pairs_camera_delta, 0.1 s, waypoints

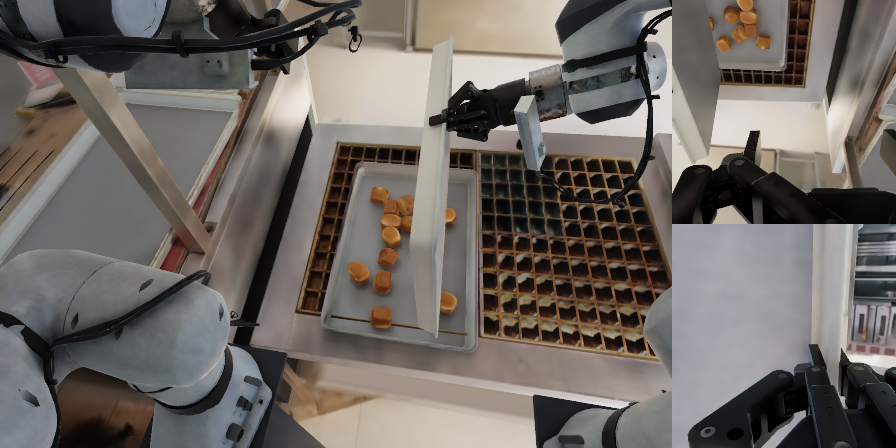R 197 -197 783, -86 13 49, -48 -56 -68, 12. L -110 -214 555, 20 12 97, -98 -5 21, 88. Camera 719, -10 -56 -82

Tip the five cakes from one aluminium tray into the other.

R: position x=+84 y=+26 z=-21 rotation rx=-3.8 ry=+16.2 rz=-11.0 grip=-11
